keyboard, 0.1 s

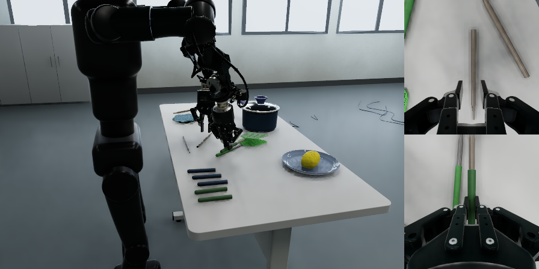R 96 463 1134, 17 96 22, 79 0 -61, 13. L 16 460 1314, -1 99 -17, -93 5 35, 29. Camera 509, 0 35 94, 100 0 0

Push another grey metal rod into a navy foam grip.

R> d1 f4 w1 x13 L> f1
